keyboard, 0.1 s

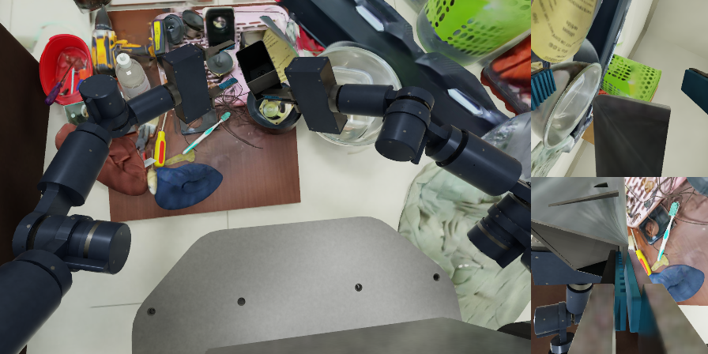R 79 704 348, -73 61 31, 47 78 -42, 2. L -7 760 449, 75 23 62, -9 -89 44, 92. Camera 974, 10 97 22, 99 -10 0

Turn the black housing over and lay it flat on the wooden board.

R> x2 L> a24 f10 w2 i3 e2 j8
